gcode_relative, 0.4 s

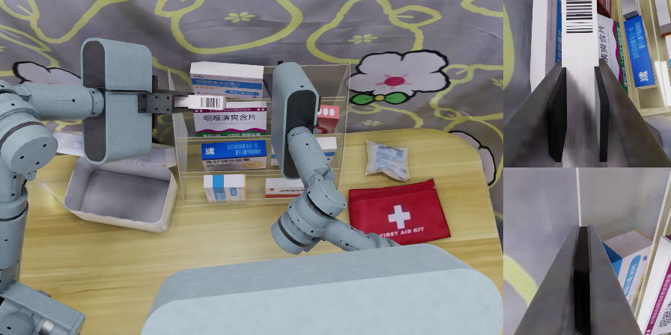R 573 -51 288, 85 9 -52, -53 6 -85, 0. L 523 102 338, 34 -56 -75, -86 13 -49, 15. Camera 159 31 1020, 33 -4 -94, -11 -99 0

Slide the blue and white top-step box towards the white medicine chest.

T1 G91 G1 X1.1 Y14.7 Z-0.3
T2 G91 G1 X0.0 Y0.0 Z0.0 A0.0 B0.0 C0.0 S12.1
